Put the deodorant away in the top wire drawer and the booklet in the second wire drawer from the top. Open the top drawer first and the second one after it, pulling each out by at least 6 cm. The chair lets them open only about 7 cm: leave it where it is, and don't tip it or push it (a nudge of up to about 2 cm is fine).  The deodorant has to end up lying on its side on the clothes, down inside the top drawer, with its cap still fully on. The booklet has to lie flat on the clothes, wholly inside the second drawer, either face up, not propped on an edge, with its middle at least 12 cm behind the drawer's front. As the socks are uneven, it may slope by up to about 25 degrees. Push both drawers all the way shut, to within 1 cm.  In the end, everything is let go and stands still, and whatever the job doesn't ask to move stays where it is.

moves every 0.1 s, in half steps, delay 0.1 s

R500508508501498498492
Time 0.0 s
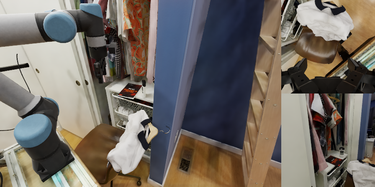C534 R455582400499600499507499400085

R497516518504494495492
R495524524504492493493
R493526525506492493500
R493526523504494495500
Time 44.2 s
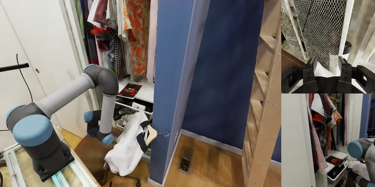C534 R470685459580529553515406530046

R513502518
R513498518
R515496521
R519496528
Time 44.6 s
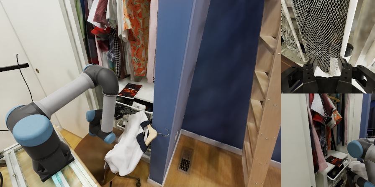C534 R472686463580529553515406530046

R519496526
R518494524
R513494518
R512494516
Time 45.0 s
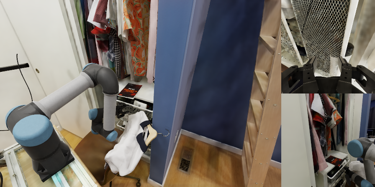C534 R475686467580529553515406530046

R512496516
R513494518
R512494516
R510494515
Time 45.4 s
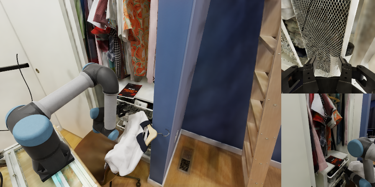C534 R477686470580529553515406530046

R511494514
R511494514
R509494511
R509494511
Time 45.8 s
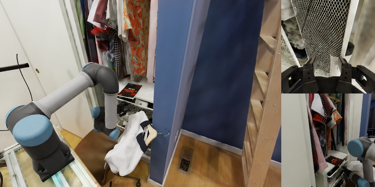C534 R478686472580529553515406530046

R508494509
R508492509
R507494506
R506494508
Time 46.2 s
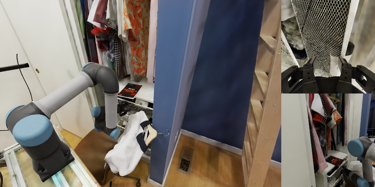C534 R479686473580529553515406530046

R506494508
R506494508
R507494506
R507494506
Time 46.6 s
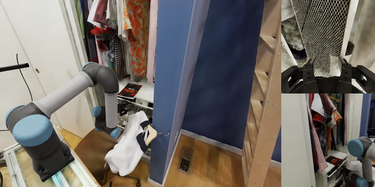C534 R479686474580529553515406530046

R506494508
R506494508
R506494508
R506494508
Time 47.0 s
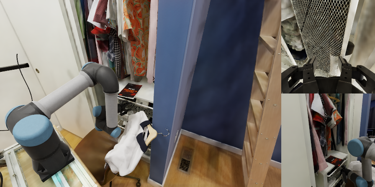C534 R480686474580529553515406530046

R506494508
R506494508
R507494506
R505494506
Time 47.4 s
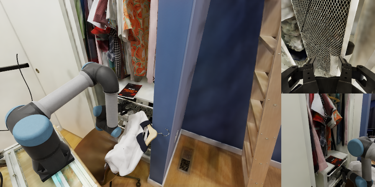C534 R481686475580529553515406530046

R503494503
R503494503
R503494503
R503494503
R502494501
hold
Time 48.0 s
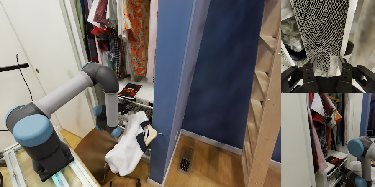C534 R481686476580529553515406529046

hold
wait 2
R494506492
R488512484
R481518478498500501500
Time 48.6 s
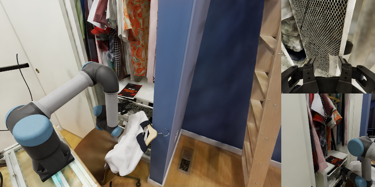C534 R480685475580529553515405529046

R478520475
R476522474495502503500
R481520478
R483526487488504505500
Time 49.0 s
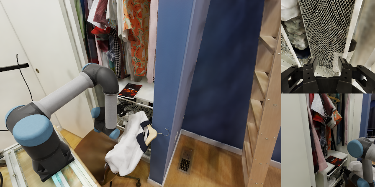C534 R478688471580530552515406530046

R486534492479504507500
R485540494475506507500
R489538495475506507495
R490538499474506509495
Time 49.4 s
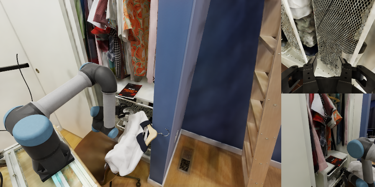C534 R476693470580538546520411540046

R490534499472506509500
R489534501472506509500
R490534499472506509500
R491534502474506509500
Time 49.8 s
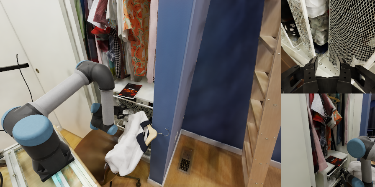C534 R475699470580549535526420553041

R493534502477504508492
R494532505479504507492
R494534507479504507492
R494524505484504504500
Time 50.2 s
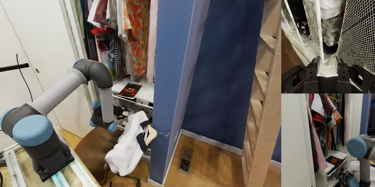C534 R474705470578558525532430564033

R498522508491502502500
R501522511
R501530513496500501500
R499530510
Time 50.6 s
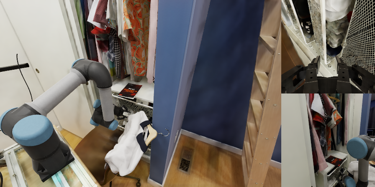C534 R474709472577560520534434567032

R498530508495502503500
R498526508
R498526506
R498524506
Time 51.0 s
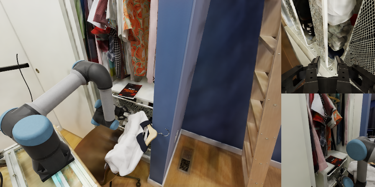C534 R475713474577561519535435567032

R499522504
R499520504
R497520503
R497520503
